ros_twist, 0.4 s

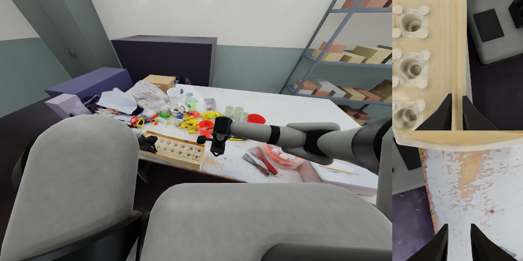R 396 -57 138, -1 -1 -100, 96 -28 0, 21. L 443 309 82, -18 -54 -82, -95 30 1, 9. Base. Camera 63 58 664, 70 -1 -72, -1 -100 0

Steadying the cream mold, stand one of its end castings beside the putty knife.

right_twist: {linear: {x: 0.043, y: 0.261, z: -0.028}, angular: {x: 0.03, y: -0.02, z: -0.01}}
right_gripper: {position: 0.021}
left_twist: {linear: {x: 0.000, y: 0.000, z: 0.000}, angular: {x: 0.00, y: 0.00, z: 0.00}}
left_gripper: {position: 0.000}
cmd_vel: {linear: {x: 0.000, y: 0.000}, angular: {z: 0.000}}
